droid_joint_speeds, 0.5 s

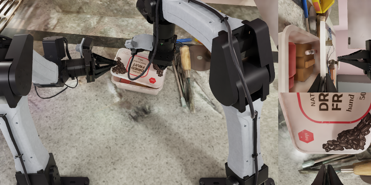R joints 29 119 106 -78 0 -48, 348 -57 121, -1 -1 -100, 97 -22 -1, 4. L joints 2 114 46 32 75 -49, 376 101 97, 25 -96 -16, -5 -18 98, 5. Camera -120 -10 730, 52 3 -85, 1 -100 -3

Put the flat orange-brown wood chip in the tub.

[0.00, 0.00, -0.06, 0.06, 0.00, 0.00, 0.97, 0.00, 0.00, 0.00, 0.00, 0.00, 0.01, 0.82]
